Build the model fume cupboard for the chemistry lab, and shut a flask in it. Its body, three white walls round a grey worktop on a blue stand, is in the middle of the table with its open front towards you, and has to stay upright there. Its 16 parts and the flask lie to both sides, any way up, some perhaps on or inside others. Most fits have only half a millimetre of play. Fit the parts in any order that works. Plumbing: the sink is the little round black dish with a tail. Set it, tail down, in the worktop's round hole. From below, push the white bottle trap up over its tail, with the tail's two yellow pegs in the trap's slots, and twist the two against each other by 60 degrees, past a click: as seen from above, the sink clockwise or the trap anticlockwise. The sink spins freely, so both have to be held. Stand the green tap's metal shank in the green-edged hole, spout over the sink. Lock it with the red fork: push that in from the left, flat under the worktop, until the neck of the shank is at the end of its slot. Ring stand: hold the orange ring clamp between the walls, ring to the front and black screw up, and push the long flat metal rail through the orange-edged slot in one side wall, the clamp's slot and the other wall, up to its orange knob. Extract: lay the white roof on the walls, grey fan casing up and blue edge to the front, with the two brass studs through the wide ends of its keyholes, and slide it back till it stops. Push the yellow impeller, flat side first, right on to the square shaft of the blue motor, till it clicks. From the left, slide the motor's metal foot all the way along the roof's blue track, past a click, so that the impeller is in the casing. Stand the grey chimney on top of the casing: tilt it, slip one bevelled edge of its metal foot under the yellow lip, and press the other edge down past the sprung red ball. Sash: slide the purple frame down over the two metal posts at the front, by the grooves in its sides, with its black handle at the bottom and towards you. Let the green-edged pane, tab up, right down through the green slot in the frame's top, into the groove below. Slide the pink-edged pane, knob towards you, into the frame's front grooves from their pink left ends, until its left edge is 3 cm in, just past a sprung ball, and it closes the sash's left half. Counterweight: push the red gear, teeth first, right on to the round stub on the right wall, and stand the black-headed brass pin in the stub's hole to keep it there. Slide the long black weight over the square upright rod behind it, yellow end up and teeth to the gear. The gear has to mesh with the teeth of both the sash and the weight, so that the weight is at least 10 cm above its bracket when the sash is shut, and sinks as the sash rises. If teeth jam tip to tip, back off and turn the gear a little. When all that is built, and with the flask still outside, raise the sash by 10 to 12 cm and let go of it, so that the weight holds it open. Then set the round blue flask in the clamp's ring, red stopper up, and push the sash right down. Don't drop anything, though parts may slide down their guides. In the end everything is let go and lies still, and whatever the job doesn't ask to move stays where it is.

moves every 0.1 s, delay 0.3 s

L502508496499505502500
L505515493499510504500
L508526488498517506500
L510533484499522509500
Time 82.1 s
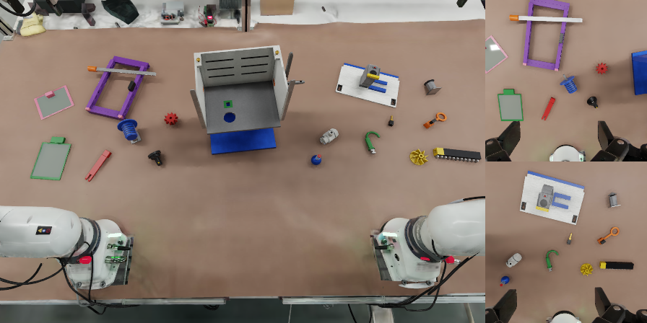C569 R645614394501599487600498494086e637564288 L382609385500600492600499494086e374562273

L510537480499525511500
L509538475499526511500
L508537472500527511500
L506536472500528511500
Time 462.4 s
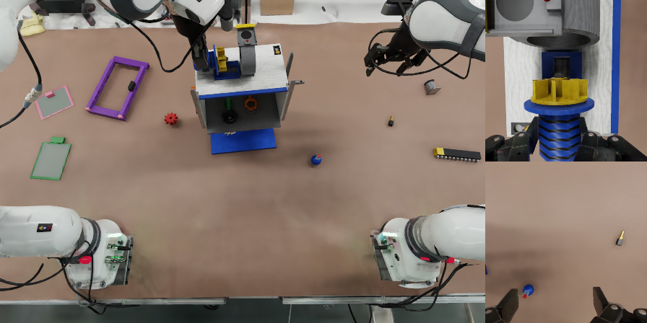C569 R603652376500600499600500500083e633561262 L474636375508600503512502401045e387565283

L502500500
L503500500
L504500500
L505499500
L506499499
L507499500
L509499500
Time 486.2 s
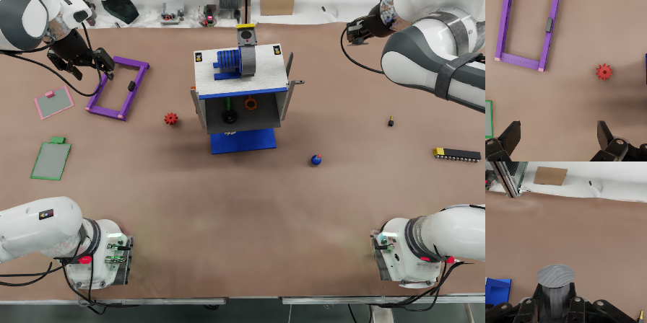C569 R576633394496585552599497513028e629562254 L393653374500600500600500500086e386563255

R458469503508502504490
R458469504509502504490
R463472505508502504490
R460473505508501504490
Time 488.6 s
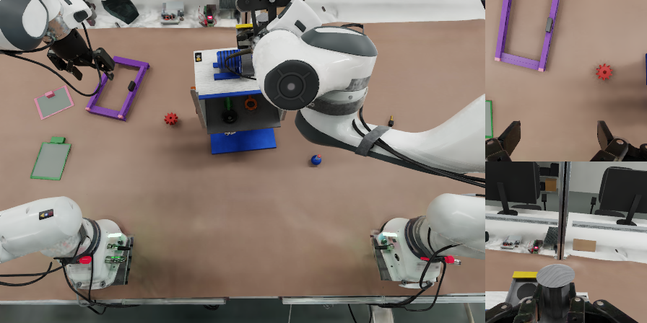C569 R510615382495550586599491511028e612565261 L393653374500600500600500500086e386563255

R486478513499501509490
R490480512499501508490
R492482511499501508490
R494485511499502508490
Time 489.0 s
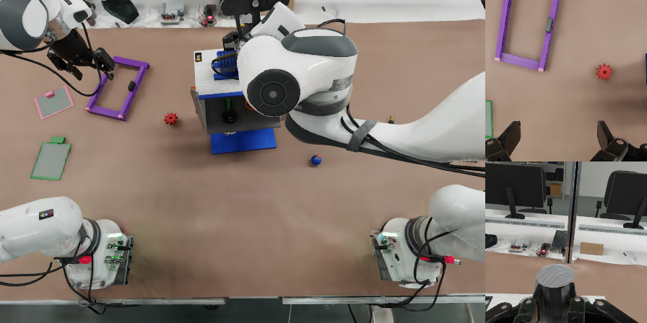C569 R504616382493549587599493512028e611565266 L393653374500600500600500500086e386563255

R494487511500502507490
R495487510500503507490
R496487509499503507490
R497486508499503507490
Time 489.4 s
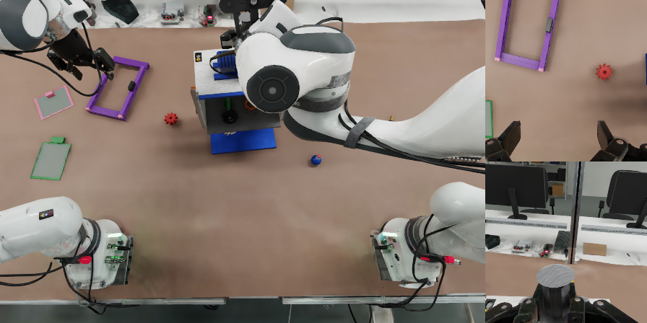C569 R503616383491549587599494513028e610566267 L393653374500600500600500500086e386563255

R499484509499504507490
R499484508499503507490
R499484508499503507490
R499484508499503505490
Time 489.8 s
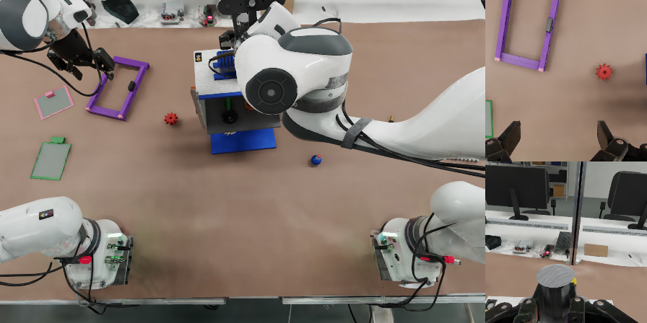C569 R502616384491549587599494514028e608566266 L393653374500600500600500500086e386563255

R499484507500502504490
R499484505
R498488502
R498493499
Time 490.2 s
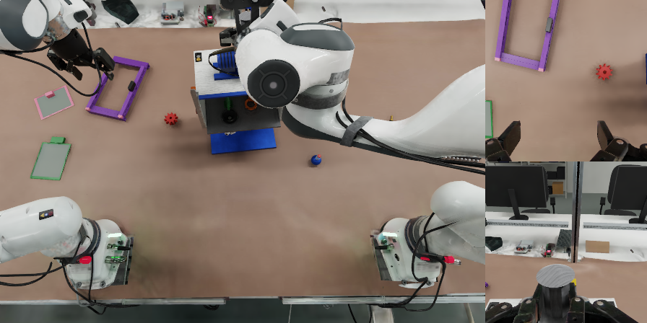C569 R502616385490550586599499512028e608566267 L393653374500600500600500500086e386563255

R499498499
R500500499
hold
hold
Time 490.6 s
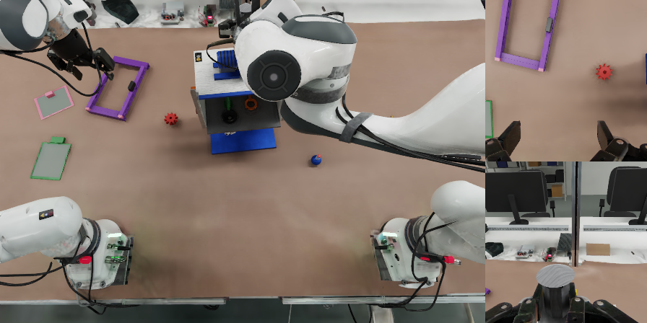C569 R501612386490549587599501511028e608566267 L393653374500600500600500500086e386563255

hold
hold
hold
hold
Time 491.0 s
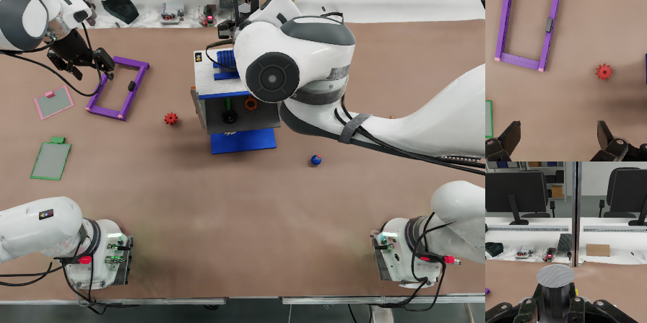C569 R501612386490549587599500511028e607567266 L393653374500600500600500500086e386563255

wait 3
L512497499501502495500
L524493497502504491500
L539489495503505485493
L549486493504506481493
L548485492504506482493
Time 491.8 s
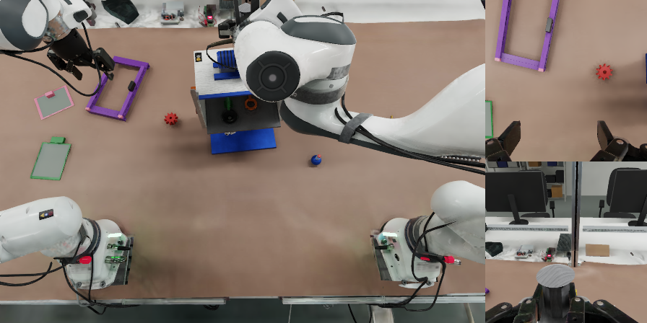C569 R501612386491549587599500511028e607567266 L394652375501600500600499499086e386563255

L548483490505506482495
L549481489506506481495
L546482489506506482495
L546481488507506481494
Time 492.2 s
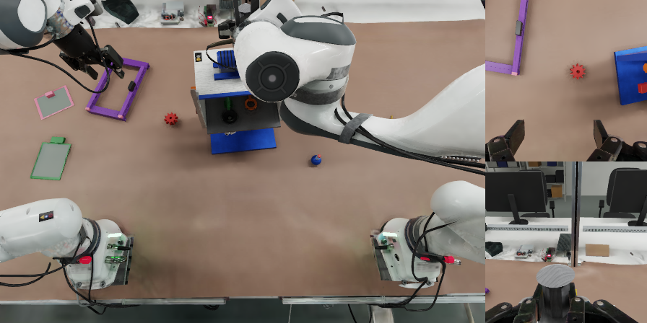C569 R501612386491549587599500511028e607567266 L406650374517598500598483493078e384563254

L547482488507506481494
L543484488507505482495
L544485486507504482495
L545486486507504481495
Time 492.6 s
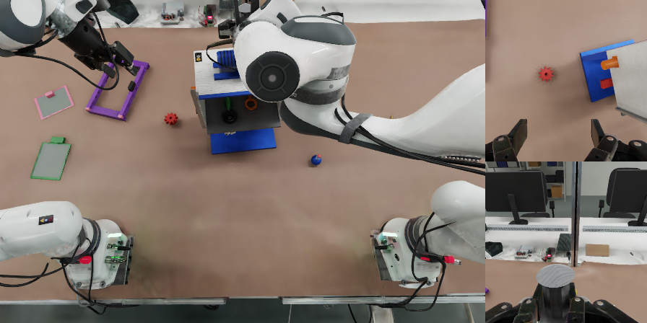C569 R501612386491549587599500511028e607567266 L420645373535594501593466485068e383563253

L541487485506504482495
L541486485506504481495
L542485486506504481495
L540486487506503482500
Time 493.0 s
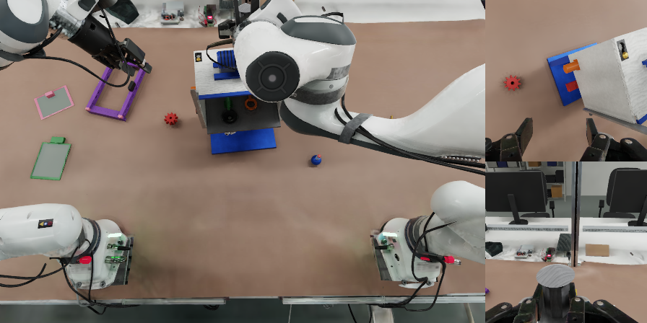C569 R501612386491549587599500511028e607567266 L434640371550586501584451477063e381563252

L541486487506504482495
L543486487506504481495
L540488488505503482495
L541488490504503481495
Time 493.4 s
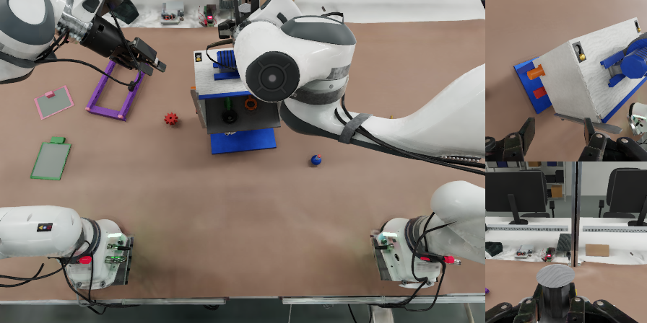C569 R501612386491549587599500511028e607567266 L446636369564577501573439470058e379563251

L542489491504504481495
L539490493504503482495
L537493495503503483495
L533495496502502485495
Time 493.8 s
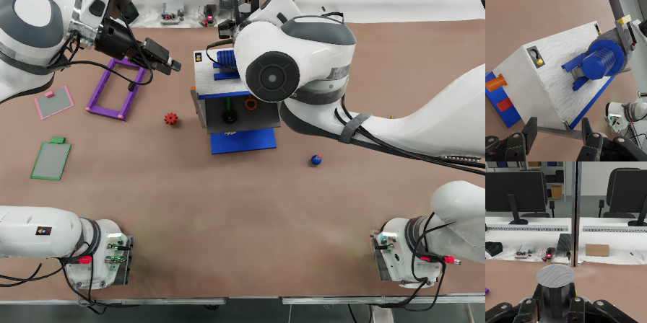C569 R501612386491549587599500511028e607567266 L459631365577564499559428463048e378563252

L529496497502502487495
L524496499502501489500
L519496500501500491500
L516495502501499492500
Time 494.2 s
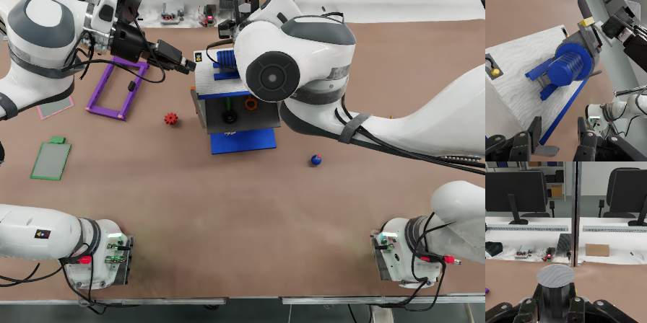C569 R501612386491549587599500511028e608567266 L469628363585553496547422458043e377563254

L514495502501499492500
L514495503501498493500
L513496502500499493500
L513496502500499494500
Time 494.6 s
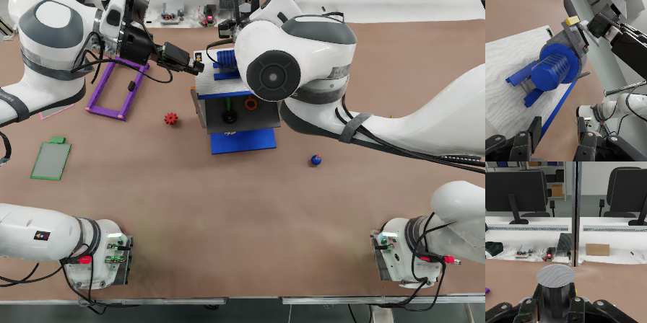C569 R501612386490549586599500511028e608566266 L474627362588546494539420455043e377562256

L513496502500499494500
L510497503500498495500
L507498503500498496500
L505499503499498496500
